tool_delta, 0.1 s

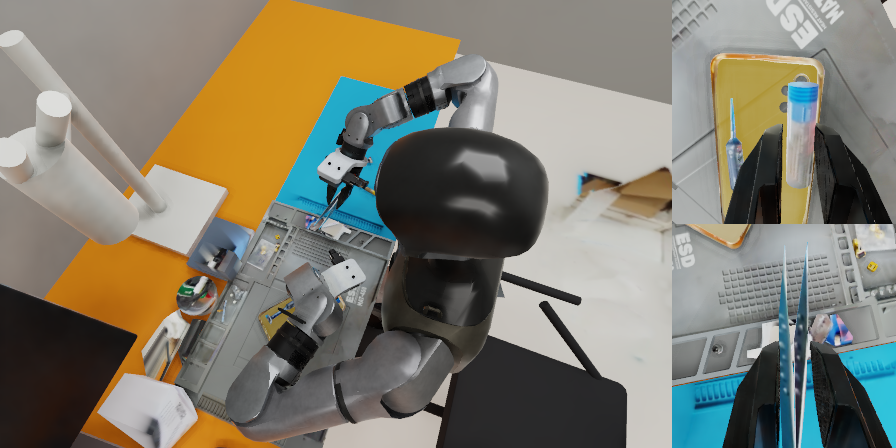R -6 648 380, -33 79 -52, -84 1 54, 15. L -20 697 181, 15 99 9, 52 0 -85, 15. Camera 746, -1 89 45, 100 1 0

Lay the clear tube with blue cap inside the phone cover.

R500500500500500500498 L501500505500500501498
